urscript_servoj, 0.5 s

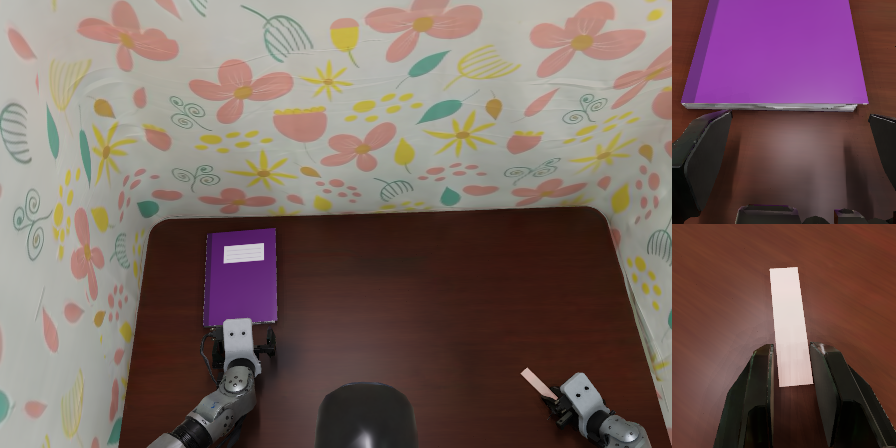R joints -12 -53 -6 52 23 -19 70, 223 -348 10, 59 45 -67, 61 -79 0, 19. L joints -19 72 -35 -19 -80 5 38, 316 229 51, 82 7 -56, 9 -100 0, 80. Camera -48 32 1135, 49 3 -87, 3 -100 -1
servoj([-0.2008, -0.9191, -0.1089, 0.9096, 0.3937, -0.3367, 1.2134]) # right
rq_move(196) # right
servoj([-0.3349, 1.2529, -0.6047, -0.3249, -1.4034, 0.0918, 0.6709]) # left
rq_move(5) # left

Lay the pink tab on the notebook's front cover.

servoj([-0.1893, -0.9217, -0.1053, 0.8901, 0.3921, -0.3230, 1.2081]) # right
rq_move(231) # right
servoj([-0.2702, 1.4434, -0.6046, -0.3631, -1.3209, 0.0815, 0.2645]) # left
rq_move(57) # left
